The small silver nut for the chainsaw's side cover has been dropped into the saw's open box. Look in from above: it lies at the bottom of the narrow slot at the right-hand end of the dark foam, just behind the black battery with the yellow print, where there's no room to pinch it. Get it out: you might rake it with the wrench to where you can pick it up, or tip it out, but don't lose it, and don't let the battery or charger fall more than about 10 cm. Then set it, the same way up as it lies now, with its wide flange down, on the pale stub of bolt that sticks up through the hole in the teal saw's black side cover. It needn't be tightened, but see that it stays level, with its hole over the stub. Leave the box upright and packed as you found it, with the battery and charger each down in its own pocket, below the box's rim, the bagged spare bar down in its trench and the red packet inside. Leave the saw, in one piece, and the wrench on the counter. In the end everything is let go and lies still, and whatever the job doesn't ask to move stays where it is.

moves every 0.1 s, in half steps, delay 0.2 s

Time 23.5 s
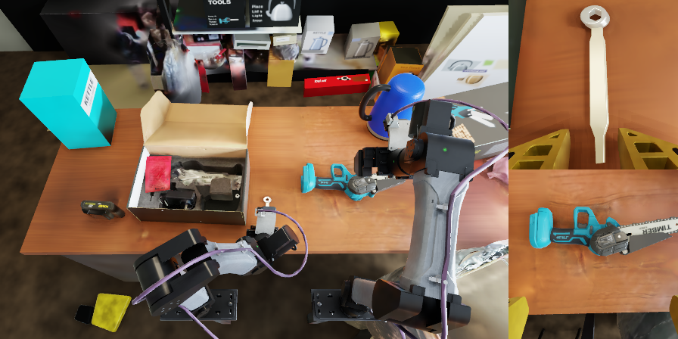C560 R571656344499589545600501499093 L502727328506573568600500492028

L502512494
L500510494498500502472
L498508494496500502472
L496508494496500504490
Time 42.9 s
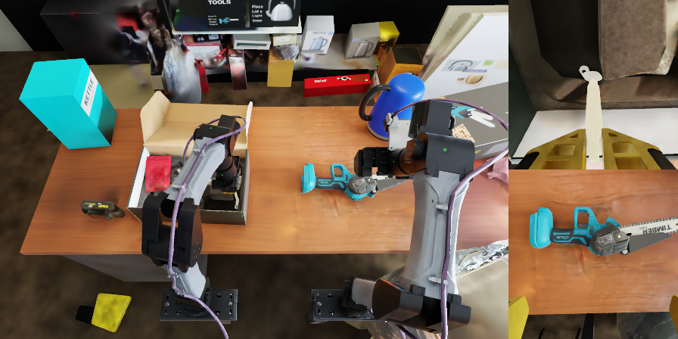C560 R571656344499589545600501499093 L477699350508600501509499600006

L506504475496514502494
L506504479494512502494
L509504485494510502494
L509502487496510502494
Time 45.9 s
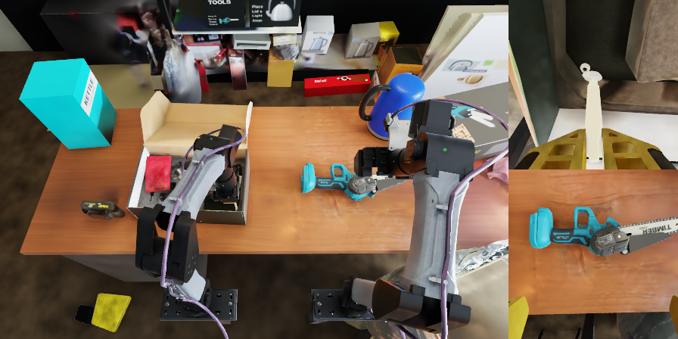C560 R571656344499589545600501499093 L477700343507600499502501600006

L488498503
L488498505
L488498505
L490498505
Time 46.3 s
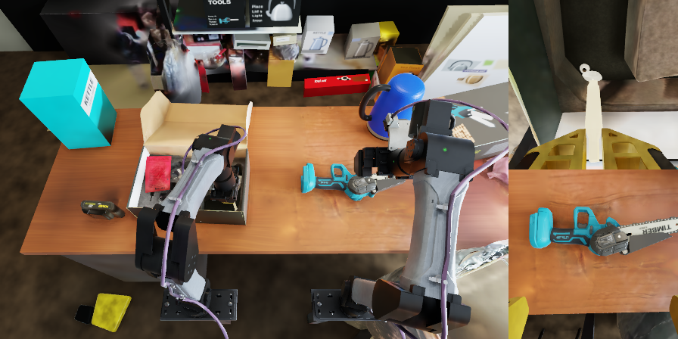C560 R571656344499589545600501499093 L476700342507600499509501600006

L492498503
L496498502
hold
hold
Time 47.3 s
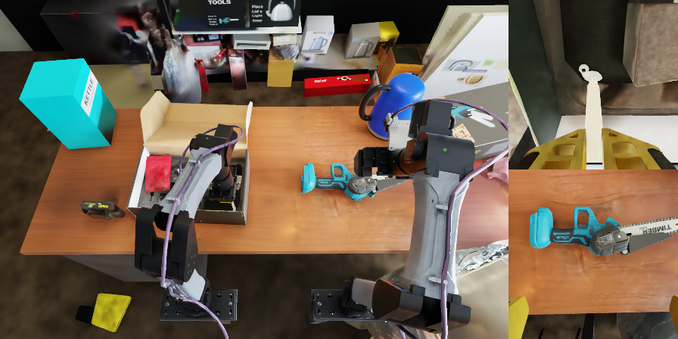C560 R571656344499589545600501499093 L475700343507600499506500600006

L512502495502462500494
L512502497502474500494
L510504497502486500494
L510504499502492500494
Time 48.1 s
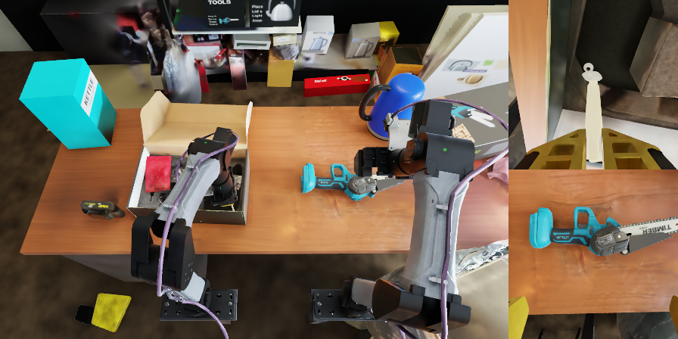C560 R571656344499589545600501499093 L474699340507600500484501599006

L510504503
L508504503
L506504503
L504502502
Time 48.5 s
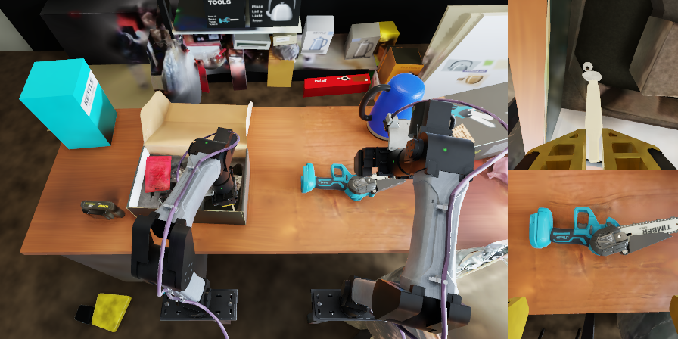C560 R571656344499589545600501499093 L475699340507600501483500599006

hold
hold
hold
hold
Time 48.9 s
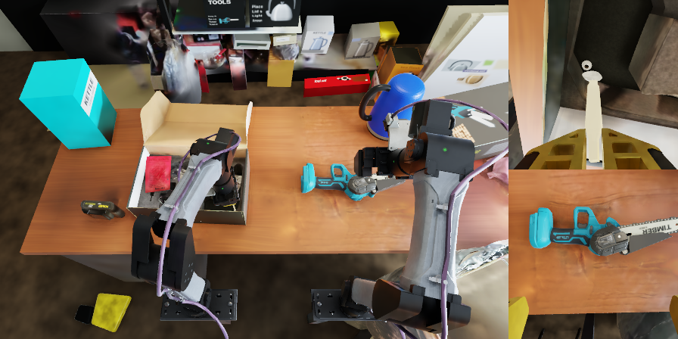C560 R571656344499589545600501499093 L475699341507600501482500598006

L498494500500506500494
L498486502500510498494
L496484504500556498494
L493482509500600498494
L495482508500634500494
L498492506496652502494
L500500496497656506494
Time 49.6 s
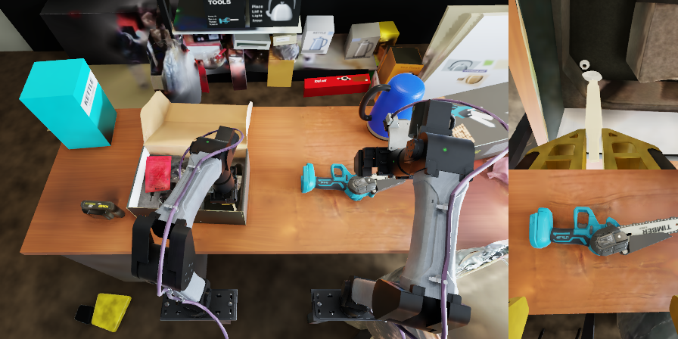C560 R571656344499589545600501499093 L476697341507600502509498600006

L499502490499654508494
L499500482500616506494
L494500480498578506494
L492504481498544506494
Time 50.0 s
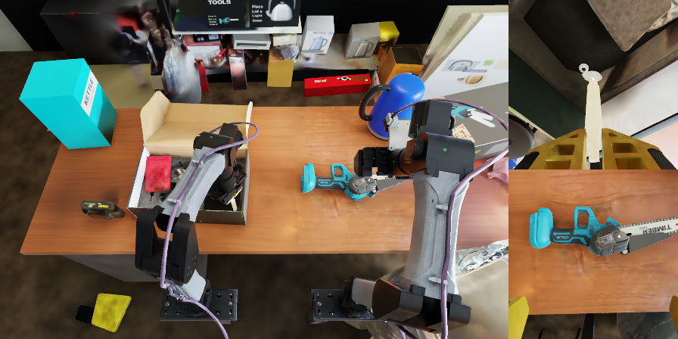C560 R571656344499589545600501499093 L477697341506600498570497571006

L492506479496526504494
L493504485498516504494
L495500490500512502494
L495500492498508502494
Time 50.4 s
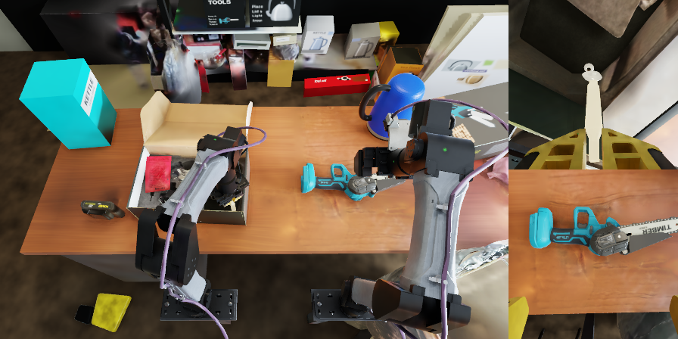C560 R571656344499589545600501499093 L477699340504600496584499554006

L495502492498508502494
L495502492498506502494
L495502492498506502494
L495502492498506502494
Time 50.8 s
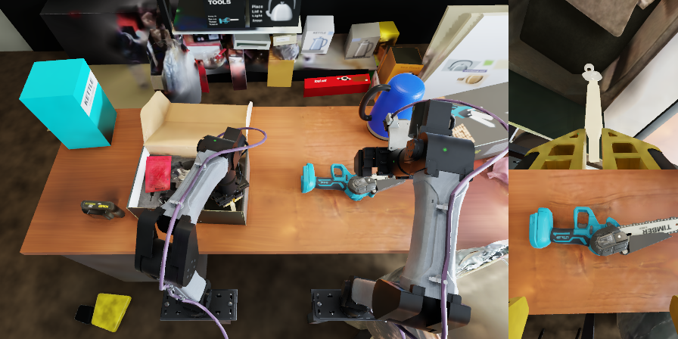C560 R571656344499589545600501499093 L477699339503600497585499552006

L495502492498506502494
L495502492498506502494
L496502494
L496502494
L496502494
L496502494
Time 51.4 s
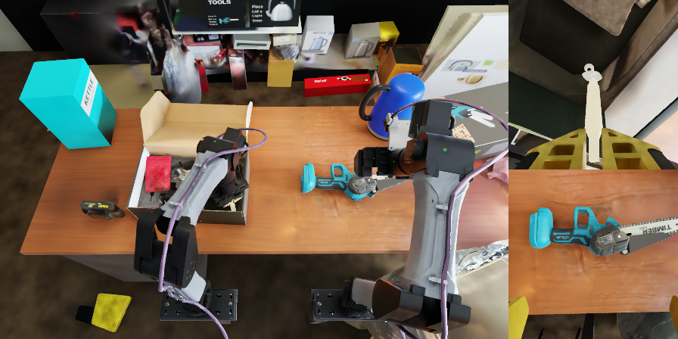C560 R571656344499589545600501499093 L477699339504600497587498550006

L496502494
L496502494
L496502494
L496502494
L496502494
L496502494
L498502494
L498502496
L498502496
L498502496
L498502496
L498502496
L498502496
L498502496
L498502496
L498502496
L498502496
L498500500
L496500502
L492500505496498500494
L488500505496496500494
L487500507496492500494
L483500509496488498494
L479500512496484498494
L479500516498484498494
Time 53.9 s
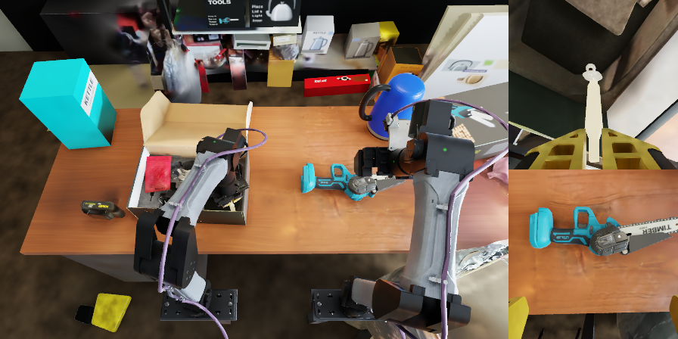C560 R571656344499589545600501499093 L477699339503600497587499550006

L488498525502482496494
L490494527505482494494
L494494527505484494494
L498492526507488493494
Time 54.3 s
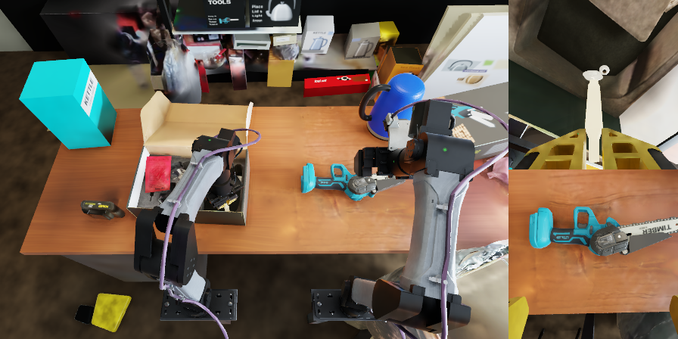C560 R571656344499589545600501499093 L473700338501600492584503554006

L504492526507490493494
L504494526507492493494
L504492526507492493494
L504492526507492493494
L506492526507492493494
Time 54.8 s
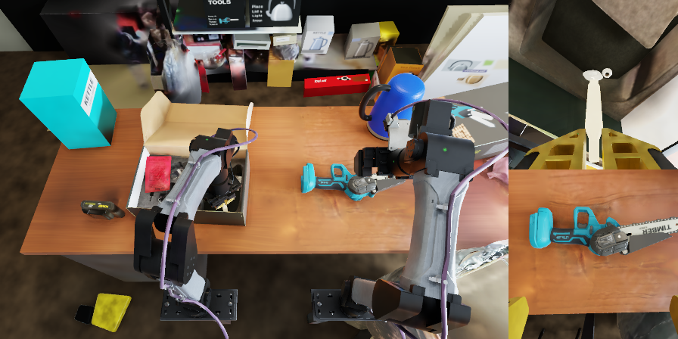C560 R571656344499589545600501499093 L472700338501600492582504557006

L510492523507496493494
L510492523510498495494
L510492519510500495494
L509496515508500495494
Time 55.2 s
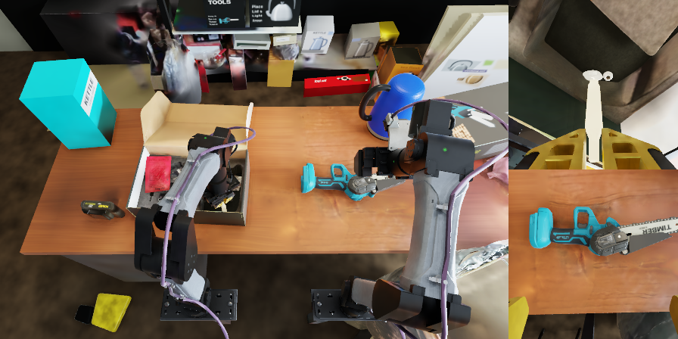C560 R571656344499589545600501499093 L471700339501600492581504559006

L509498513506500496494
L507498513506500496494
L505498512506500498494
L503500508
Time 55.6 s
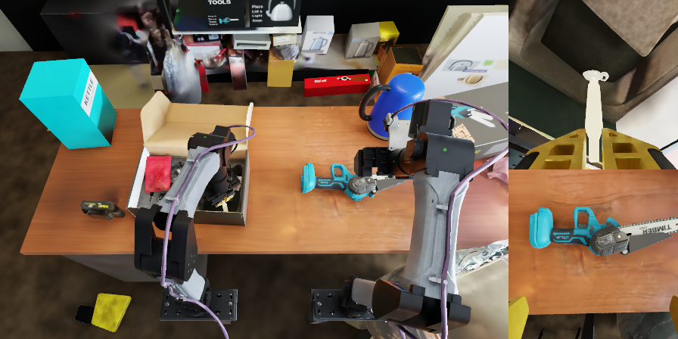C560 R571656344499589545600501499093 L471699340502600493580502559006

L500500504
hold
hold
hold
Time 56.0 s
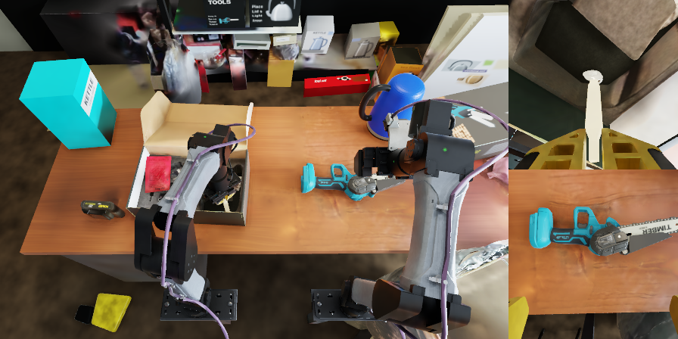C560 R571656344499589545600501499093 L472699341503600495580500560006

hold
L498494500498470498494
L498486502496440496494
L504486502496398496494
L512488497496368496494
L519496488494352497494
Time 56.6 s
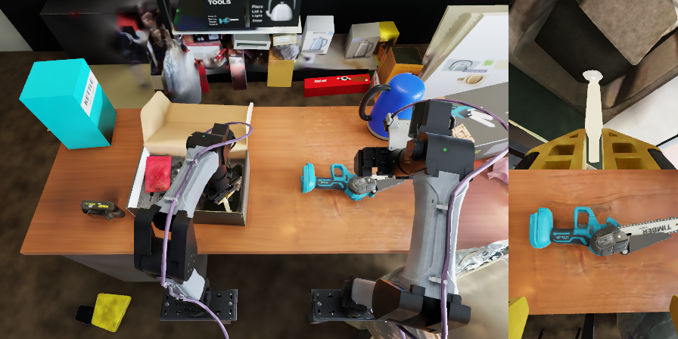C560 R571656344499589545600501499093 L472698342505600496570499572006

L525498486498344496494
L523502482500380498494
L522506478500416498494
L515508483500452498494
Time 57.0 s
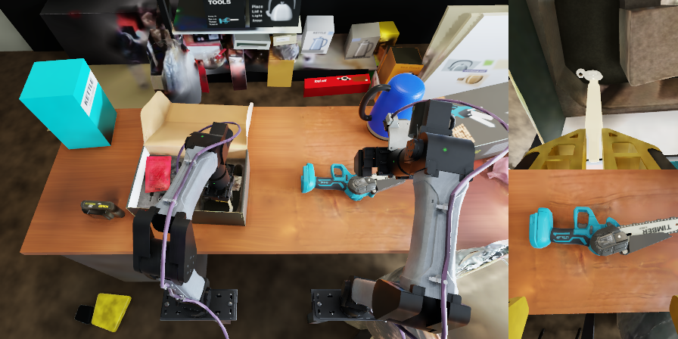C560 R571656344499589545600501499093 L473698342507600500509500600006

L509512483500474500494
L507510485500488500494
L505508484
L505504484
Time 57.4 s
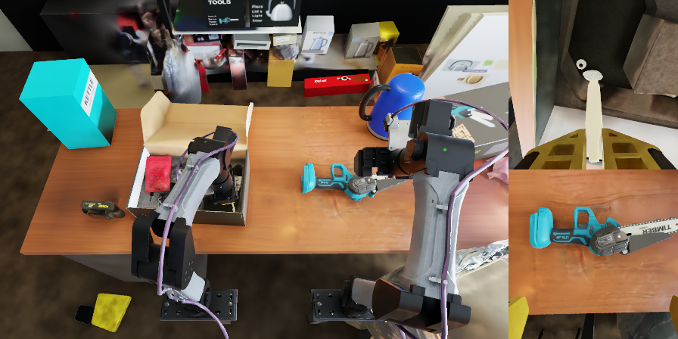C560 R571656344499589545600501499093 L475699341507600502481500598006

L503504484
L503500484
L503500484
L503500482
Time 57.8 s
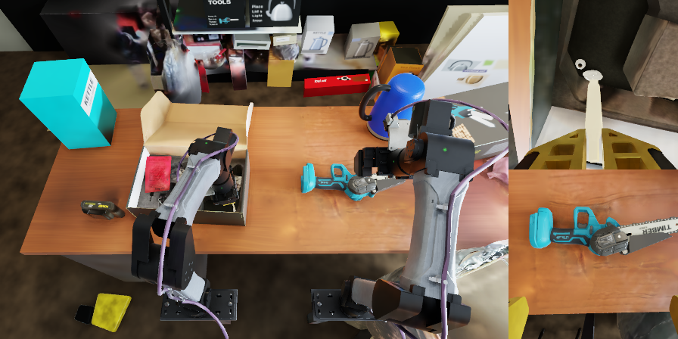C560 R571656344499589545600501499093 L475700342507600502479499598006

L503500482
L503500484
L501500490
L502502494
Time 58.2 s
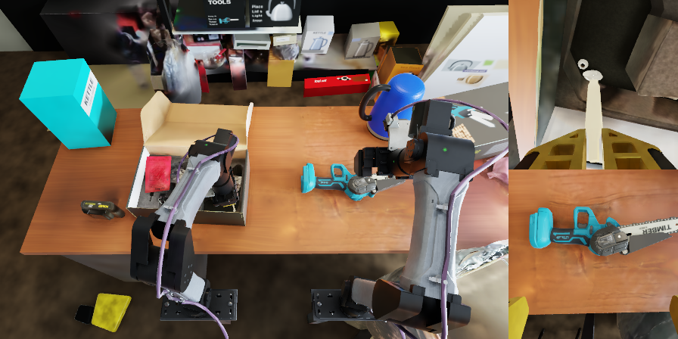C560 R571656344499589545600501499093 L475700340508600503480499598006

hold
hold
hold
hold
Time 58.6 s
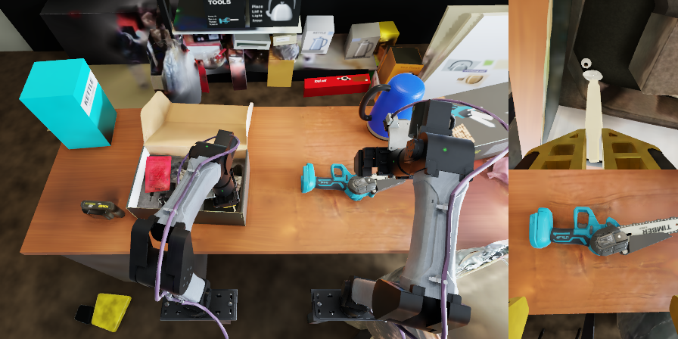C560 R571656344499589545600501499093 L475700340508600502480499598006

L496500496
L494500495
L491500493
L487500493
L483500491
L481500490
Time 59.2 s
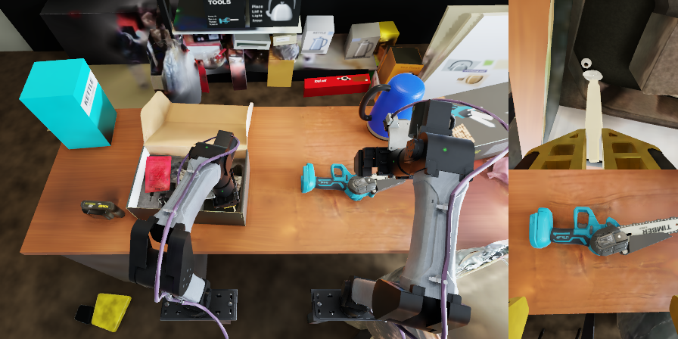C560 R571656344499589545600501499093 L475700339508600503480498598006

L477500490
L475500490
L477500492
L481500492
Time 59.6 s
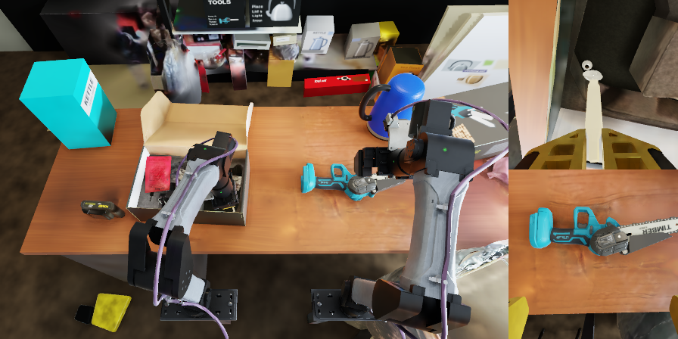C560 R571656344499589545600501499093 L474700339508600504480498598006

L483498493
L485498493
L487498493
L487498493
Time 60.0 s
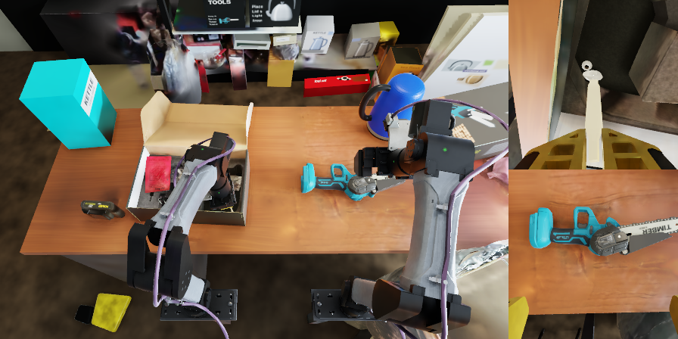C560 R571656344499589545600501499093 L473700339508600504480498598006

L487498493
L489498493
L494500495
hold
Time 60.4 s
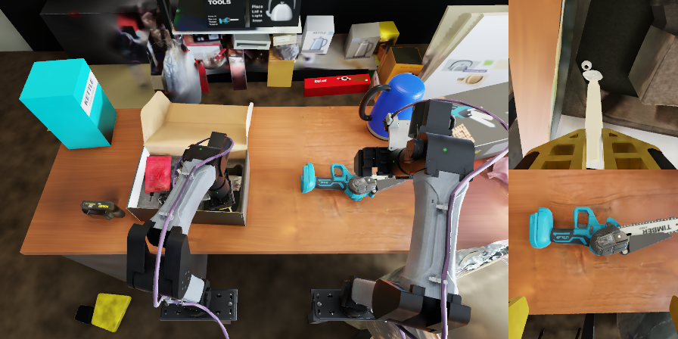C560 R571656344499589545600501499093 L472700338508600503480499598006

hold
hold
hold
hold
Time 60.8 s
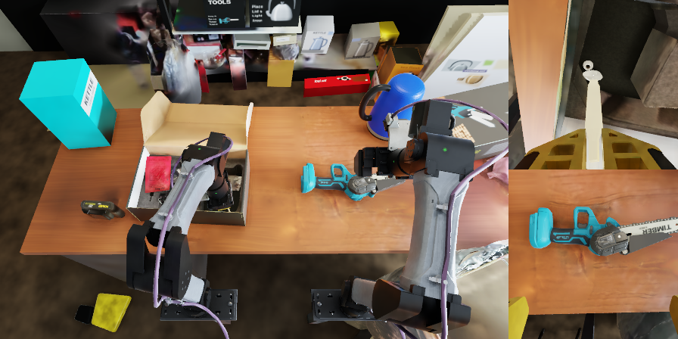C560 R571656344499589545600501499093 L471700338507600502481499598006

L504500502500516500494
L506500503500532500494
L508500503500546500494
L510500505500554500494
L513500507498556500494
L513500509498558500494
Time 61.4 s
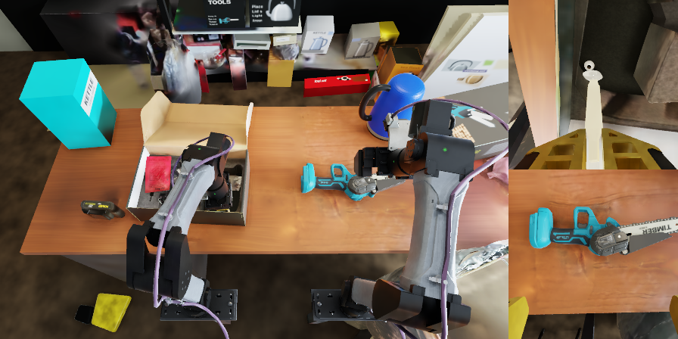C560 R571656344499589545600501499093 L471700337507600501494499600006

L509500507498546500494
L506502505498532500494
L500502506498520500494
L497502506496512500494
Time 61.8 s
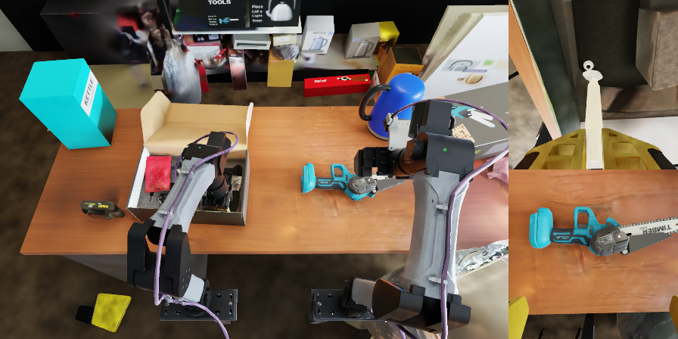C560 R571656344499589545600501499093 L472700338508600500517499598006

L493502507496510500494
L489502509496508500494
L491502511498508500494
L493502513498508500494
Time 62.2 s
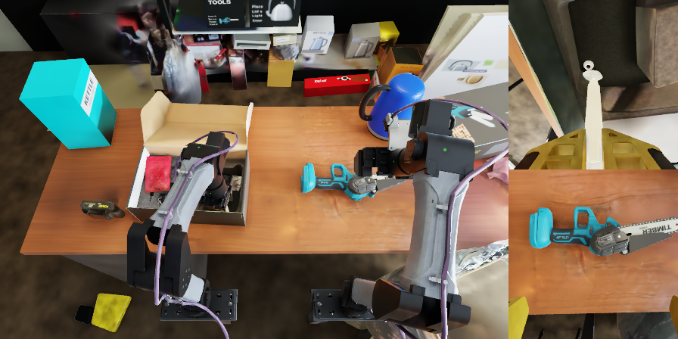C560 R571656344499589545600501499093 L471700337507600499524499597006

L499502514498508500494
L501502514
L503502514
L503502514
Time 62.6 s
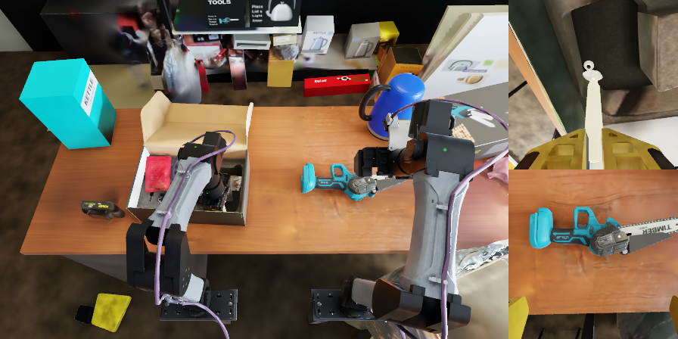C560 R571656344499589545600501499093 L469700337507600498527500596006

L503502514
L503502512
L501500508
L500498506
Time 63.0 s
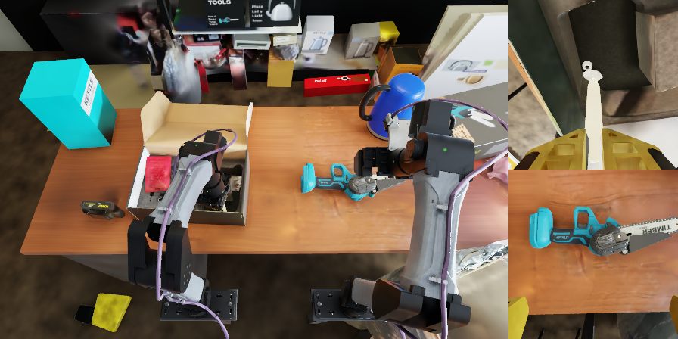C560 R571656344499589545600501499093 L469700338507600497528501596006

L500498504
hold
hold
hold
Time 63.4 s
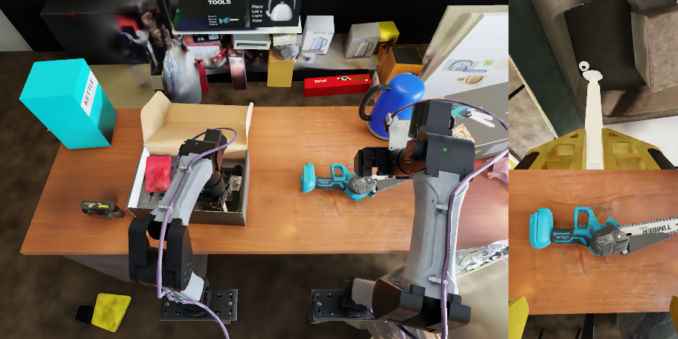C560 R571656344499589545600501499093 L469700339507600498528500596006

L504500500500508500494
L510500499500516500494
L512500499500530500494
L512500497500544500494
L514500495502552500494
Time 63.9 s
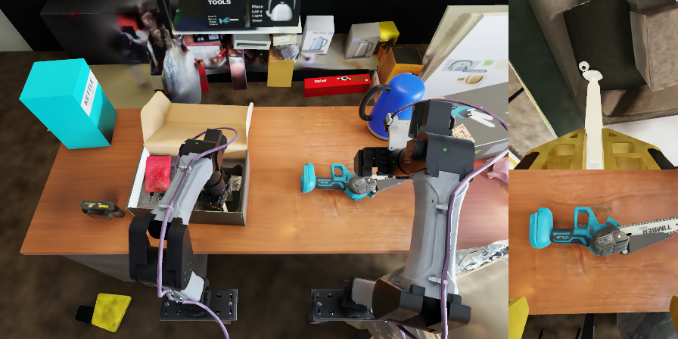C560 R571656344499589545600501499093 L469700339507600497532501595006

L515500493502558502494
L513500491502550502494
L507500491502540504494
L500500494502526504494
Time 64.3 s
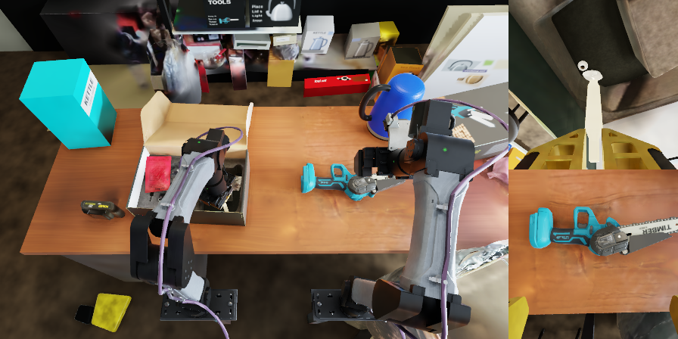C560 R571656344499589545600501499093 L471700339507600496551500586006

L496500494502516504494
L490500495500510504494
L484500495500508504494
L480500498500508504494
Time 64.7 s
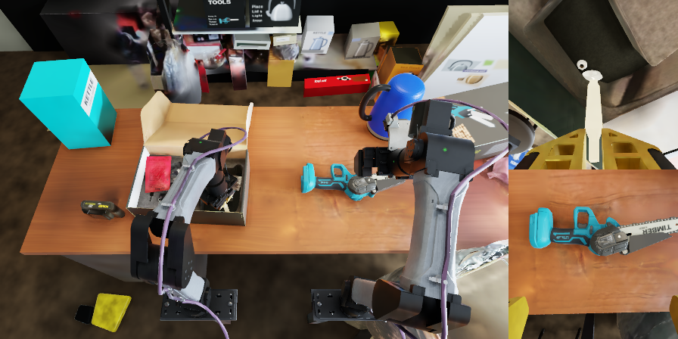C560 R571656344499589545600501499093 L471700338507600495561499579006

L476500500502506504494
L480500500502506504494
L480500500502506504494
L480500500502508504494
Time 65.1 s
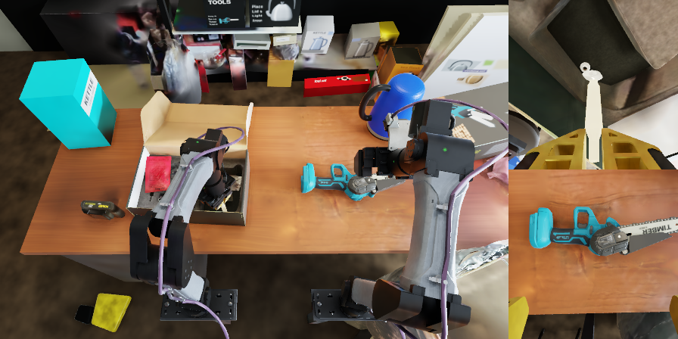C560 R571656344499589545600501499093 L469700338507600495564499577006

L478500498500506506494
L480500498500504506494
L486500497500504506494
L488500499
